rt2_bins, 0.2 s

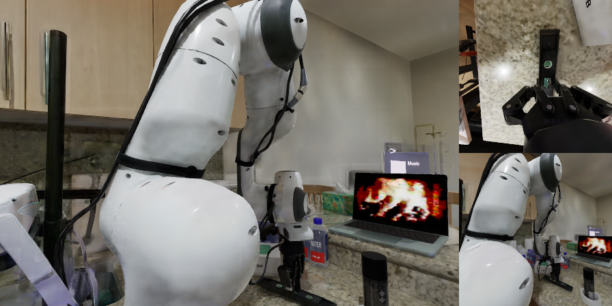R 448 153 25, 1 0 -100, 98 20 1, 39. Camera -100 -254 406, 62 78 4, 78 -62 -3

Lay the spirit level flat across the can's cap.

0 129 124 171 128 128 128 255
